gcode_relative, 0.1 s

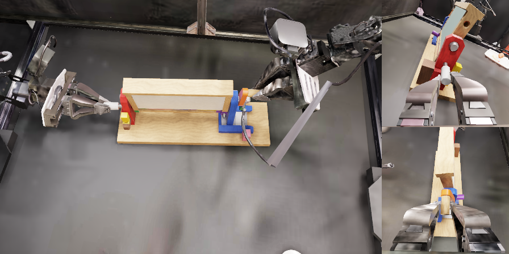R 173 -127 154, -7 70 -71, 99 11 1, 13. L 157 182 72, 0 -98 -18, -92 -7 38, 13. Camera -168 -42 699, 42 5 -90, 11 -99 -1

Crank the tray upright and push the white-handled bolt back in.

T1 G91 G1 X-1.5 Y0.1 Z-0.8 A0.0 B0.0 C0.0 S0.0
T2 G91 G1 X0.0 Y0.0 Z0.0 A0.0 B0.0 C0.0 S0.0
